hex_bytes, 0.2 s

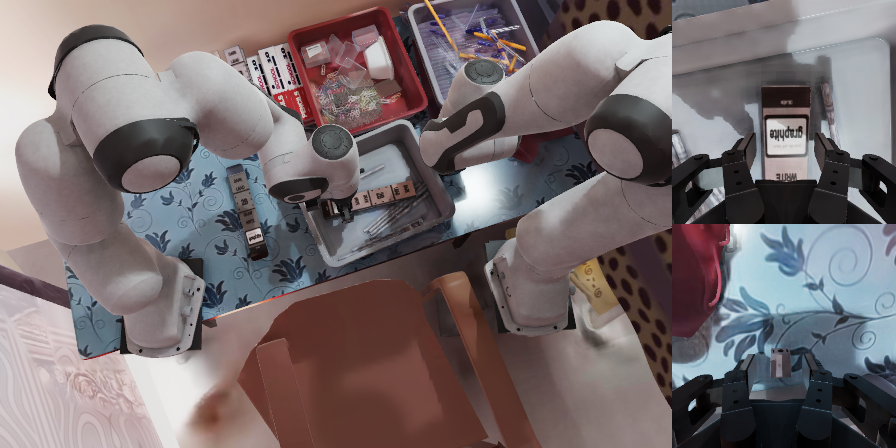R 236 1145 526, -6 100 -7, 29 -5 -96, 42. L 10 1165 430, 7 100 2, -23 -1 97, 52. Camera 1201, -1 95 31, 100 1 0

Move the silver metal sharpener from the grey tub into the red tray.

8037FF83980080080080280180269480080080064B
